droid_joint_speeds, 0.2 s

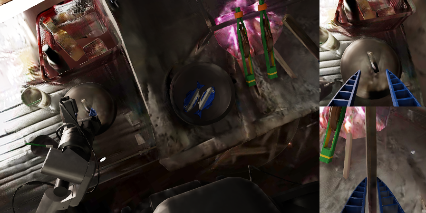R joints 10 -60 -29 -68 93 -58 19, 331 -642 102, 62 2 -78, 33 -91 25, 19. L joints -12 42 -24 -126 -164 -74 -133, 420 197 89, 64 -10 -76, -4 -100 9, 52. Camera 183 9 1001, 19 -7 -98, -32 -95 0

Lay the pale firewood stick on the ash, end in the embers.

[-0.95, -0.02, 0.73, 0.99, 0.34, 0.02, -0.22, 1.00, 0.00, 0.00, 0.00, 0.00, 0.00, 0.00, 0.00, 0.50]
